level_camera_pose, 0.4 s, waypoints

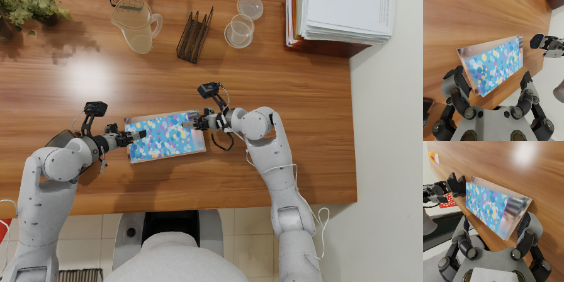R 65 785 141, -71 69 13, 67 62 40, 111. L -135 785 96, 59 69 41, 78 -62 -8, 110. Camera 921, 16 98 9, 99 -16 0
R516696285429569513567562540111 L466696274559569541578438492110

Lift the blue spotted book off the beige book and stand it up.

R515704285428569513567562540110 L467704274559569541578438492110
